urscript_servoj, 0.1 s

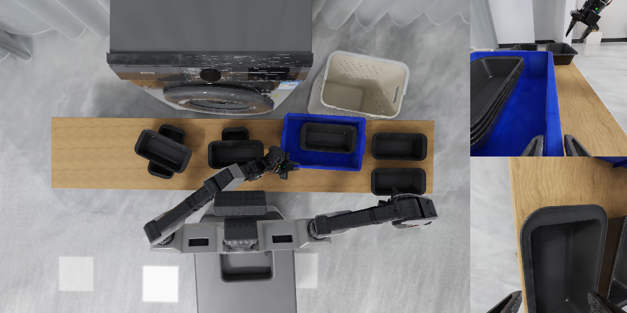R joints -86 129 -37 -31 43 -155, 82 -690 409, 40 -33 -85, 90 -2 43, 51. L joints -61 158 -116 -12 -20 39, 227 -269 388, -9 -86 -50, -99 11 -1, 13. Camera 298 -15 1600, -1 2 -100, -4 -100 -2
servoj([-1.4963, 2.2485, -0.6501, -0.5445, 0.7501, -2.7021]) # right
rq_move(108) # right
servoj([-1.0615, 2.7560, -2.0180, -0.2086, -0.3433, 0.6772]) # left
rq_move(218) # left

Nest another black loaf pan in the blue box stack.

servoj([-1.5445, 2.3195, -0.7252, -0.5306, 0.7692, -2.7281]) # right
rq_move(105) # right
servoj([-1.0627, 2.7589, -2.0200, -0.2039, -0.3405, 0.6764]) # left
rq_move(255) # left
